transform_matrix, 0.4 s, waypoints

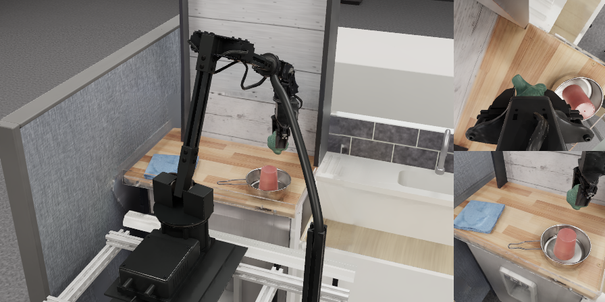R 352 -58 78, -1 1 -100, -87 -49 0, 39. Camera -762 -407 678, 81 34 -48, 39 -92 0
matrix: 0.495 -0.869 -0.010 0.352 -0.869 -0.495 0.010 -0.058 -0.014 0.003 -1.000 0.078; gripper: 0.039

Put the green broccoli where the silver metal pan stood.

matrix: 0.393 -0.919 -0.004 0.351 -0.919 -0.393 0.002 0.109 -0.003 0.003 -1.000 0.076; gripper: 0.000
